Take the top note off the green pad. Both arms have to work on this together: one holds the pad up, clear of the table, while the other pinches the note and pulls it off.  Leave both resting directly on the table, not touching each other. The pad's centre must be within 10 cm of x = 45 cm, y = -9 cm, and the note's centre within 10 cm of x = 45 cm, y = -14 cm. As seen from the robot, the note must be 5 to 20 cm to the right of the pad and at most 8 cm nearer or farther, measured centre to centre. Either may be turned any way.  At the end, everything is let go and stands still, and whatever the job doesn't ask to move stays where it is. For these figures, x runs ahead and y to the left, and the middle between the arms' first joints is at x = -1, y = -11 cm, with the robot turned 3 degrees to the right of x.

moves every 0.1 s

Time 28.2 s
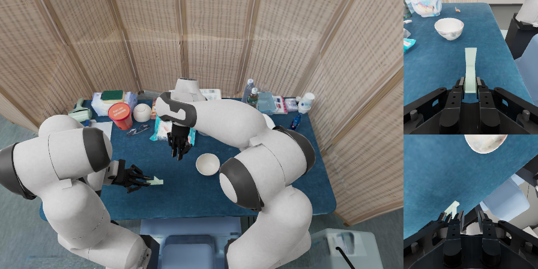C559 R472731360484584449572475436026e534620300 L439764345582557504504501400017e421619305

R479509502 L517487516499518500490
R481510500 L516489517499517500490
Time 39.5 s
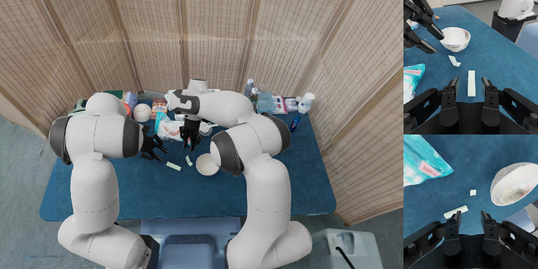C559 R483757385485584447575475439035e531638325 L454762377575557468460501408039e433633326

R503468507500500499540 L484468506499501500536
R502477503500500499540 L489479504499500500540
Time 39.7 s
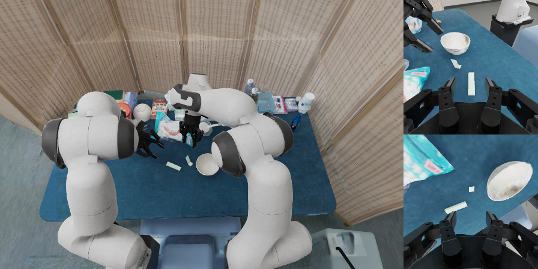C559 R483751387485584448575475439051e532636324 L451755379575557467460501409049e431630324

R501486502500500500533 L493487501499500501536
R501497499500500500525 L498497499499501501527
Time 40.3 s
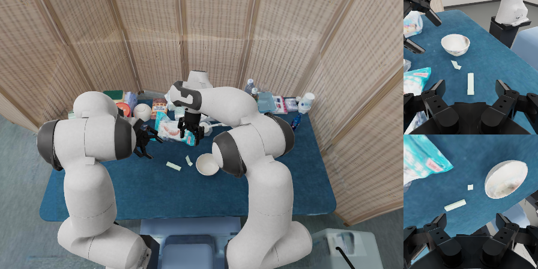C559 R484748387485584447575475439085e532636323 L449752379575557467460500409085e430629322

hold
hold
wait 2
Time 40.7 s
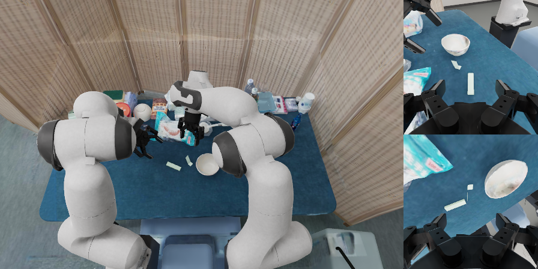C559 R484747387485584447575474439085e532636323 L449752379575557467460500408085e430629322

hold
hold
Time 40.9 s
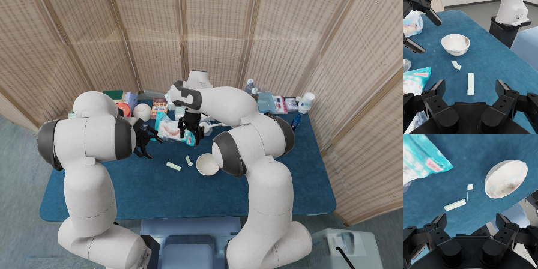C559 R484747387485584447575474439085e532636323 L449752379575557467460500408085e430629322

hold
hold
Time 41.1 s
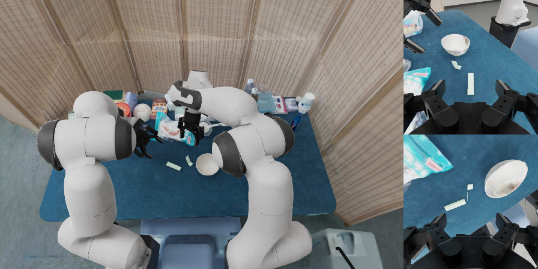C559 R484747387485584447575474439085e532636323 L449752379575557467460500408085e430629322

hold
hold
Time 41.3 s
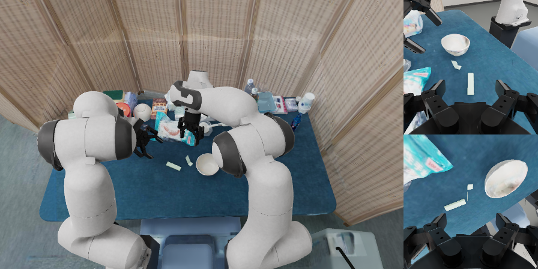C559 R484747387485584447575474439085e532636323 L449752379575557467460500408085e430629322

hold
hold
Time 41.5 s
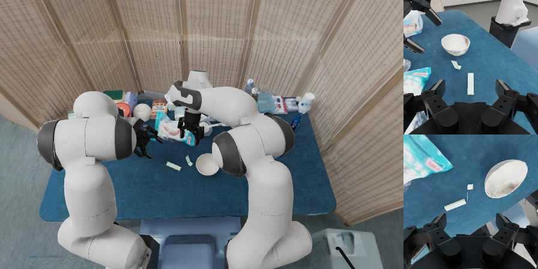C559 R484747387485584447575474439085e532636323 L449752379575557467460500408085e430629322

hold
hold
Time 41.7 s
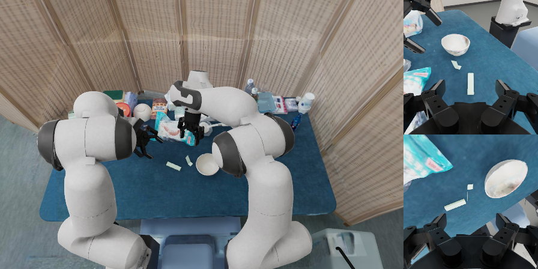C559 R484747387485584447575474439085e532636323 L449752379575557467460500408085e430629322

hold
hold
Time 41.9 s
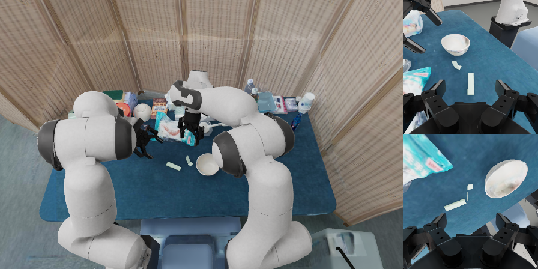C559 R484747387485584447575474439085e532636323 L449752379575557467460500408085e430629322

done
